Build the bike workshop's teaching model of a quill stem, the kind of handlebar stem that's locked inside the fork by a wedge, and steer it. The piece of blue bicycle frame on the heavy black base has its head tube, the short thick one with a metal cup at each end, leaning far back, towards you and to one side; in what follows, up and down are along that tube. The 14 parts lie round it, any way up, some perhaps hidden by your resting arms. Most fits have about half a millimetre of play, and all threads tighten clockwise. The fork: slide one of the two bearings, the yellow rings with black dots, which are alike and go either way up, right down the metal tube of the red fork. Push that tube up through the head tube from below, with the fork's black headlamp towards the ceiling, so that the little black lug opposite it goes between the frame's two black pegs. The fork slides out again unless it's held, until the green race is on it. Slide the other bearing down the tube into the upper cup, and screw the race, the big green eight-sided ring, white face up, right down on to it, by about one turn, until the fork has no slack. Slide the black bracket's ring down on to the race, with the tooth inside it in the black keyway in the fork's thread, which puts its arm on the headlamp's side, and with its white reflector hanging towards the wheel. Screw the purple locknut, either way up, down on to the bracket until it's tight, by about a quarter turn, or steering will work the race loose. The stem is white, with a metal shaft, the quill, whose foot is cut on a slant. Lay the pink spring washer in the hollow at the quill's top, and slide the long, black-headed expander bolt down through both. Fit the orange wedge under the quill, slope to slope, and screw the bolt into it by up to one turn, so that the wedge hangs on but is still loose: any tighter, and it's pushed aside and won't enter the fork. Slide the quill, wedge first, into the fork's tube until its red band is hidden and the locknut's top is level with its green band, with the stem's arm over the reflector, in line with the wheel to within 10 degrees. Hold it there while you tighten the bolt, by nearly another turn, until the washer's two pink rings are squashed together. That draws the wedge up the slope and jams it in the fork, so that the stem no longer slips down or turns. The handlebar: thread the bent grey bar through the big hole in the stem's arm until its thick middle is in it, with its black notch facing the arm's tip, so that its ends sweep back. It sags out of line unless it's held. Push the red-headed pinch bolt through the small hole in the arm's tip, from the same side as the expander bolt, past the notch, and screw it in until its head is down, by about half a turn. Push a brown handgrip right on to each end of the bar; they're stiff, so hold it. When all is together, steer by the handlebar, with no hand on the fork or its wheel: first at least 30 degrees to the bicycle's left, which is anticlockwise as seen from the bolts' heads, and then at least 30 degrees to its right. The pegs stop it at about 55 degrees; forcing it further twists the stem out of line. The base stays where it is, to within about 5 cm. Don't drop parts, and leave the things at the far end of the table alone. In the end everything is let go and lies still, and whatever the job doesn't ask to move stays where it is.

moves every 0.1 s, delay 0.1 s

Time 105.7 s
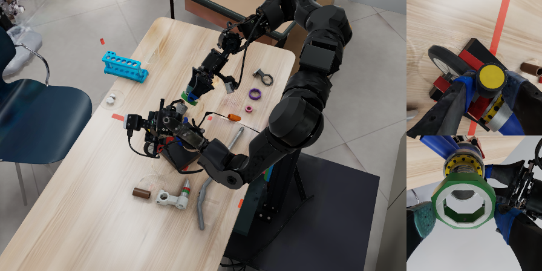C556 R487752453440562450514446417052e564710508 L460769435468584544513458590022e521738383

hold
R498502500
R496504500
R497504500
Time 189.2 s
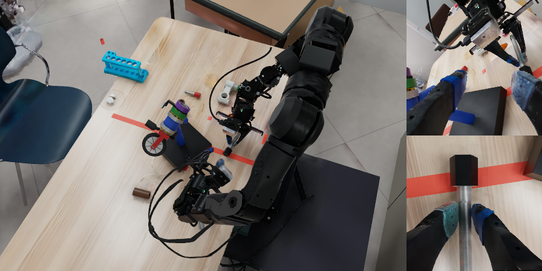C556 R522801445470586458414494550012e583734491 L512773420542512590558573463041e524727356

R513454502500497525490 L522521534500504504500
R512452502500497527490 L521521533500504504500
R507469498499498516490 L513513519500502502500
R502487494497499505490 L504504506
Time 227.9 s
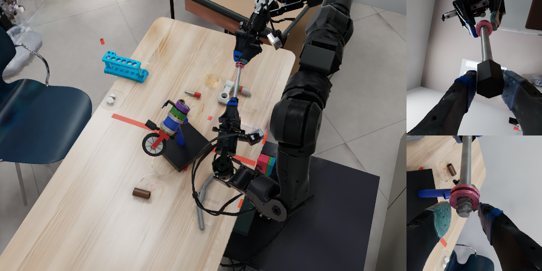C556 R524737472456537418462410479025e597695511 L521744446516472595506596527021e550740362

R499502493
R499502493
R499503492
R499502493
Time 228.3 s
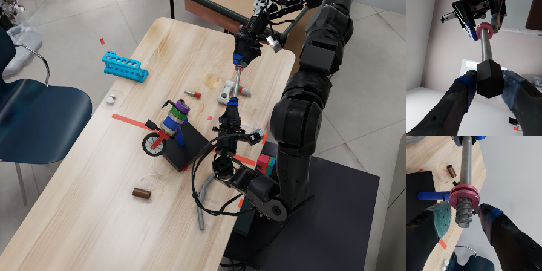C556 R524738470456537418462410479025e596696511 L521744446516472595506596527021e550740362

R500502493
R499502493
R499502493
R499502493
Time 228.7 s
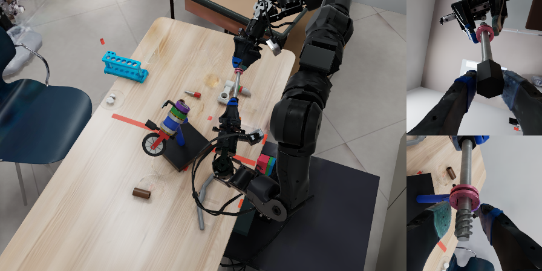C556 R523739467456537418462410479025e596697511 L521744446517472595506596527021e550740362

R499503493
R499502493
R499502493
R499503493
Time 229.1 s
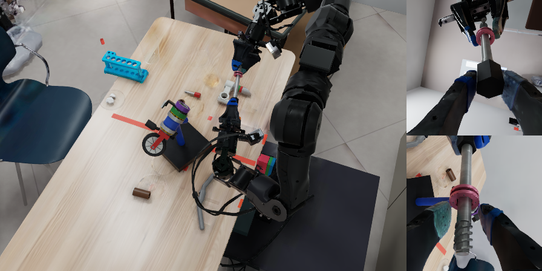C556 R523739465456537418462410479025e595698511 L521744446517472595506596527021e550740362

R499502494
R499502494
R499503493
R499502493
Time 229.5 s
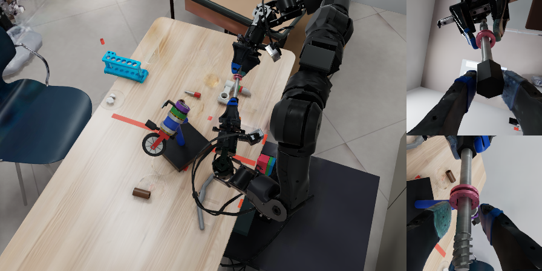C556 R523740462456537418462410479025e595700511 L521744446517472595506596527021e550740362

R499502493
R499503493
R499503494
R499502497
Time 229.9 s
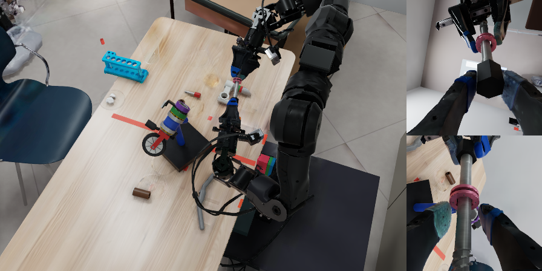C556 R522741460456537418462410480025e594701511 L521744446517472595506596527021e550740362

hold
hold
hold
R500501499500500500520
R500501500500500500520
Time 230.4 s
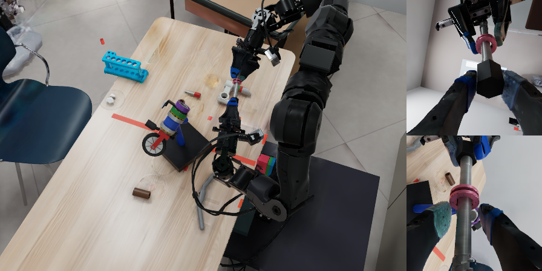C556 R522741460456537418462410479028e594701511 L521744446517472595506596527021e550740362

R500500500500499500515
hold
hold
hold
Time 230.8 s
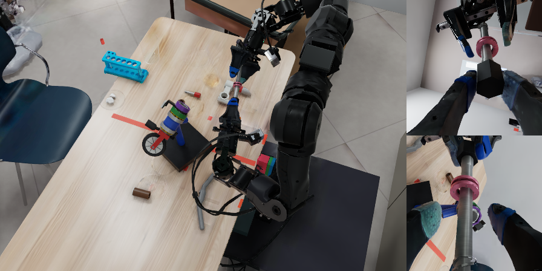C556 R522741459457537418462410479043e594701511 L521744446517472595506596527021e550740362

hold
R504496507
R507493514
R511490526
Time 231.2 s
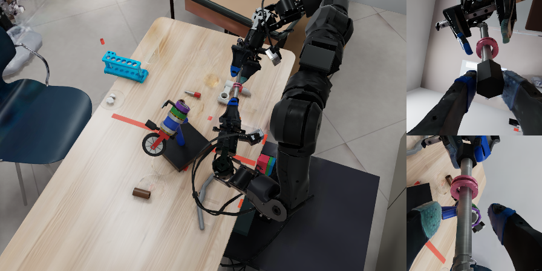C556 R524740461458537417462410480043e595699511 L521744446517472595506596527021e550740362

R514487532
R515488535501503499500
R515488536499505498500
R510497527494514496500
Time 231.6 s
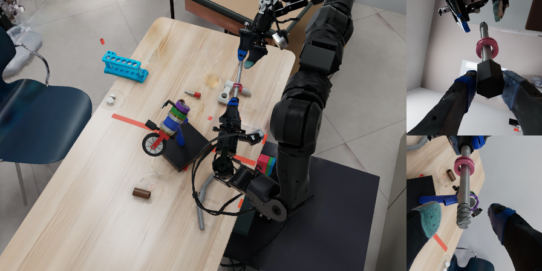C556 R529734474456535417461410482043e599689511 L521744446517472595506596527021e550740362

R504508519491522493500
R504516513488524490500
R503517511486524491500
R503520511486524491500
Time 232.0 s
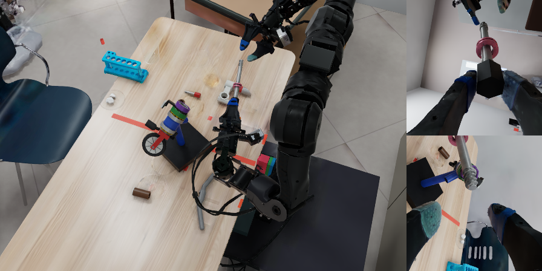C556 R530738482432528432452414513043e600683510 L521744446517472595506596527021e550740362

R503522512486524490500
R502523512486523490500
R502525510485523491500
R502527511485524491500
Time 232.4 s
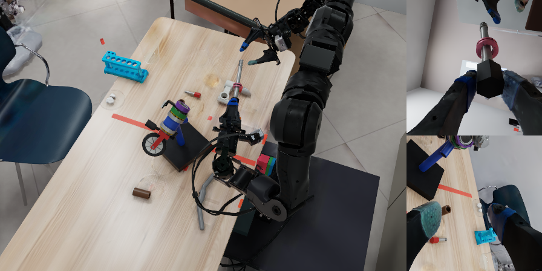C556 R530746487415525453452426547043e599685510 L521744446517472595506596527021e550740362

R502529511486524490500
R501530511486523490500
R501531511485523490500
R502532512486524490500
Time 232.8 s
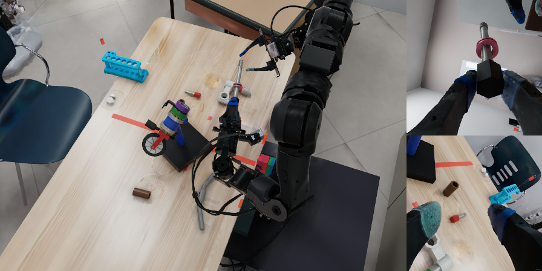C556 R530756492407529476463442573043e599691511 L521744446517472595506596527021e550740362

R503533512486524490500
R503535511485523490500
R503535512486523490500e506525493
R504536513486523489500e508525491
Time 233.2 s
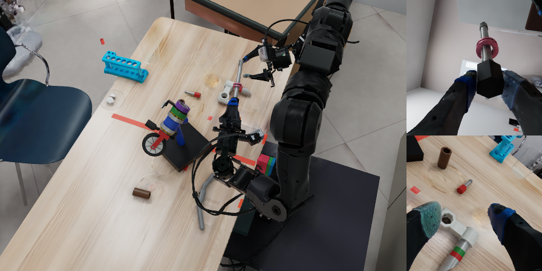C556 R531770497408540501485464592043e598700510 L521744446517472595506596527021e550740362

R504535514486524490500
R504537514487524490500
R505538513487524490500
R506540514487524489500
